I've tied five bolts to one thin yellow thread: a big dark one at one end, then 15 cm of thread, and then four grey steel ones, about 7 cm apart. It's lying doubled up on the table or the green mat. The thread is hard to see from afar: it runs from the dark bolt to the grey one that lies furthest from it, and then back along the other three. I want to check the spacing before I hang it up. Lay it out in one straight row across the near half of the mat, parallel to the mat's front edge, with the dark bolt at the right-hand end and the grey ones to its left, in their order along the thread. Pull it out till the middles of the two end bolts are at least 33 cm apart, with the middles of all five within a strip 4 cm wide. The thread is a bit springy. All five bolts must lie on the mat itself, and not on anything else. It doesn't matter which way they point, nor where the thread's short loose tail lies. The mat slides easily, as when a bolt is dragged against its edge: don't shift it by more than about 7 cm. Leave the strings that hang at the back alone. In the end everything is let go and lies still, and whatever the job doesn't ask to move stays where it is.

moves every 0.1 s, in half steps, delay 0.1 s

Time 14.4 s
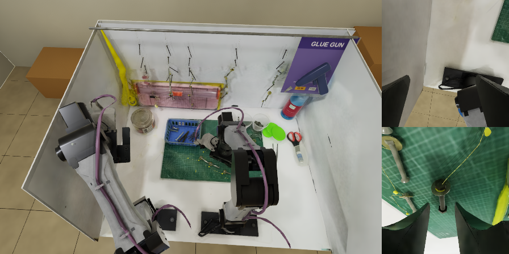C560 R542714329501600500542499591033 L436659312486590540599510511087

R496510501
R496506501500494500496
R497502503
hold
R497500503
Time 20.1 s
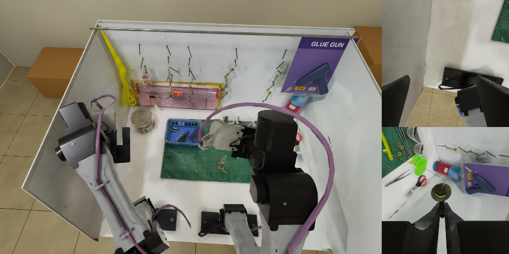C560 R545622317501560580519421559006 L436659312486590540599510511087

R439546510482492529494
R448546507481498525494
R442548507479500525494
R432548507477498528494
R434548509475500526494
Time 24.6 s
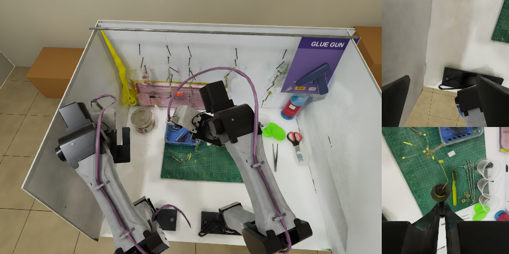C560 R517653328474589537529470591006 L436659312486590540599510511087

R542552485488492492494
R540552485488492492494
R549558483486492493494
R560566485486494491494
R543552488488492494494
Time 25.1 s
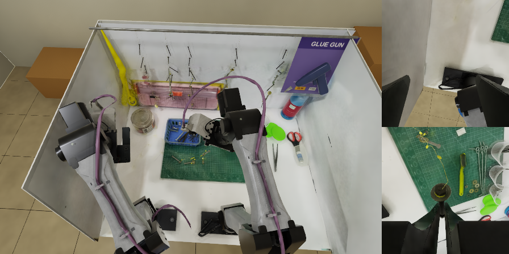C560 R529663326480594529528477593006 L436659312486590540599510511087

R541550489490492494494
R549556489488492492494
R560568485486494491494
R543554488488492492494
R544558488486492491494
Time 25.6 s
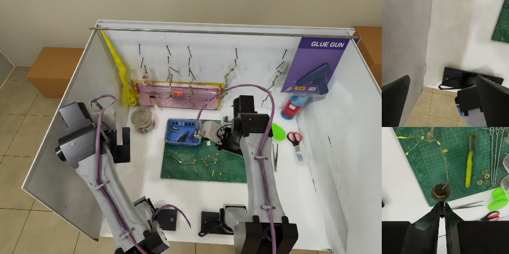C560 R539672325484596522526482595006 L436659312486590540599510511087

R553564490483494489494
R566576485479496488494
R552562484483496489494
R551560482483494489494
R558564483483494487494
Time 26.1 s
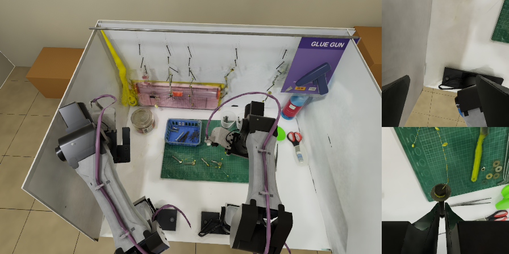C560 R549682324489598516524487596006 L436659312486590540599510511087

R567576479479496486494
R551562478479496490494
R552560476479494490494
R557564479481494488494
R566576473477496487494
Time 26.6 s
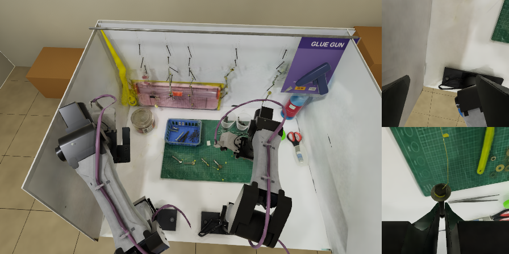C560 R560691324495599510523492597006 L436659312486590540599510511087

R549560471479496490494
R549560471482496494494
R554562474489496496494
R557572471487496499494
R542562468485494499494
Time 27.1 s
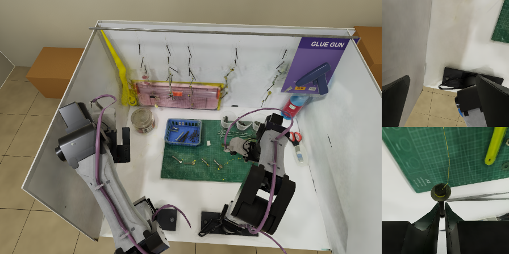C560 R572701323499600506524495597006 L436659312486590540599510511087

R515552484486494501494
R496546499488494501494
R486544503490496502494
R484538502490498502494
R483534498490500502494
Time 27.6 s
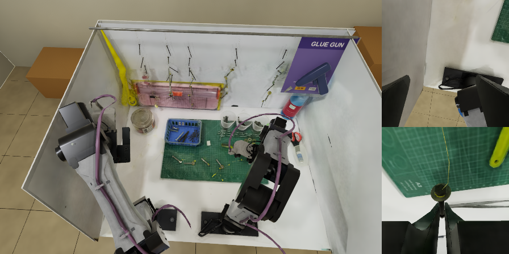C560 R575709325500600503521497598006 L436659312486590540599510511087

R485530495490502502494
R486528493492502500494
R486530493494502499494
R486532491492502500494
R484536485488504503494
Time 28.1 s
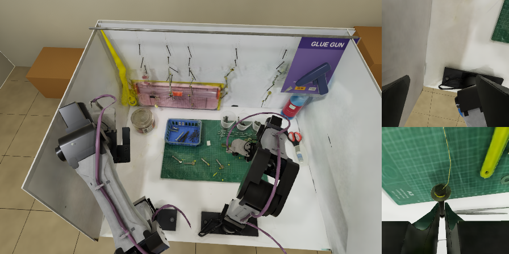C560 R574711328500600504520496598006 L436659312486590540599510511087

R485534481488504503494
R489528480490504500494
R489522480490502500494
R489522478490502500494
R491522477490502500494
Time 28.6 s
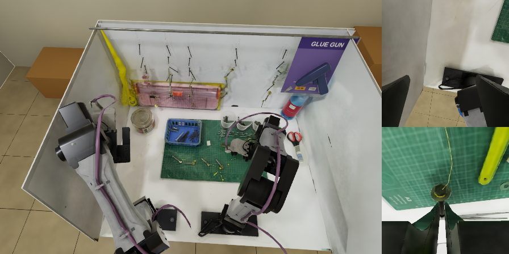C560 R574712329500600504521496598006 L436659312486590540599510511087

R491522477490502500494
R492518483492502502494
R496510491
R499504496
hold
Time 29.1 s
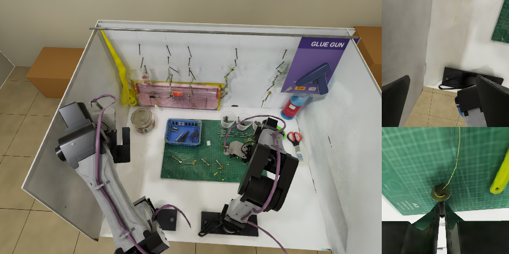C560 R572715326499600500522500598006 L436659312486590540599510511087

hold
hold
R500500498500500500516
R500500500500500500516
R500500500500500500513
hold
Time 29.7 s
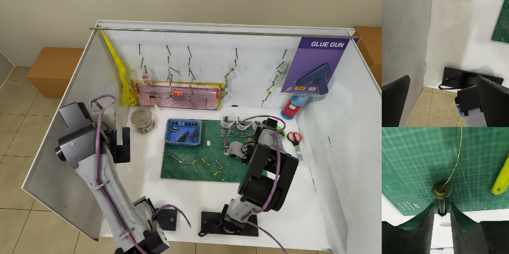C560 R572715326499600499522501598021 L436659312486590540599510511087

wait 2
R500484500
R500468500
R505432503502500500507
R513396513507500496507
R530368522515498493513
R537358520517498492509
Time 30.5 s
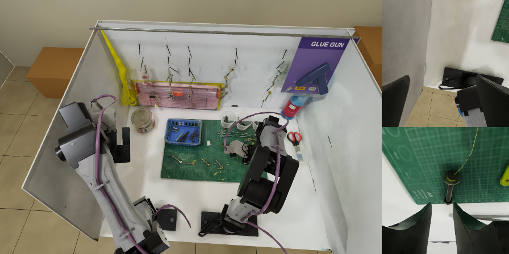C560 R571707323496600493522507597030 L436659312486590540599510511087

R544362513515498493513
R549366508515498493509
R542386505513496493510
R536402504513496493505
R526434505511496493500
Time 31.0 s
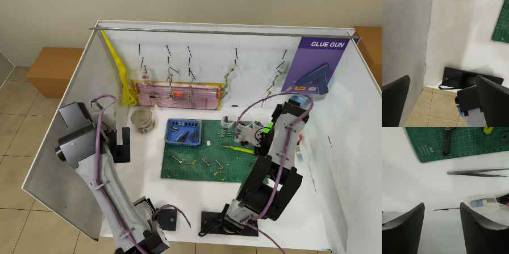C560 R577684324497600496523505597048 L436659312486590540599510511087

R517460504509496494500
R513474501507496496500
R510476500505496497500
R510476500505498497500
R510476500505498497500
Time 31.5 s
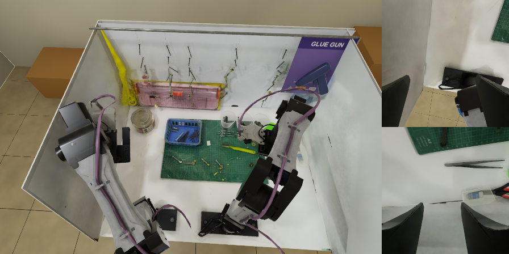C560 R579680324498600498522503598049 L436659312486590540599510511087

R509482502505498497500
R504488499
R502490500
R500492500
R500496500
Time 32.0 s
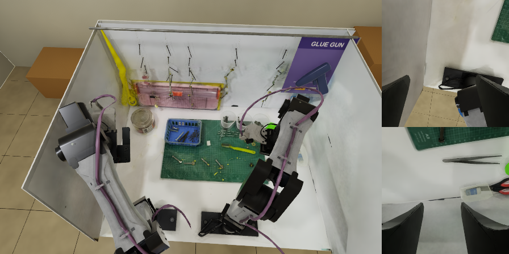C560 R580678324499600500521500598049 L436659312486590540599510511087

hold
hold
hold
hold
hold
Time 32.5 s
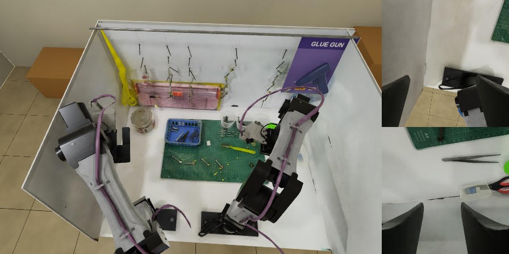C560 R580678324500600500521500598049 L436659312486590540599510511087

hold
hold
hold
hold
hold
